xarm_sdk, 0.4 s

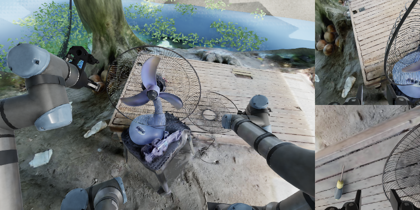R 555 -559 225, 28 -30 -91, 47 87 -14, 46. L 395 307 628, 61 1 -80, -29 -93 -23, 39. Camera -55 1 1068, 63 4 -77, 8 -100 1
right.set_servo_cartesian([555.2, -558.7, 225.0, -171.3, 22.8, 155.2])
right.set_gripper_position(442)
left.set_servo_cartesian([394.5, 307.4, 628.2, -163.6, -34.0, -26.8])
left.set_gripper_position(376)

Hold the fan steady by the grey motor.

right.set_servo_cartesian([480.3, -421.0, 293.9, -170.0, 25.1, 168.1])
right.set_gripper_position(510)
left.set_servo_cartesian([404.1, 271.7, 674.4, -156.4, -34.7, -37.6])
left.set_gripper_position(378)
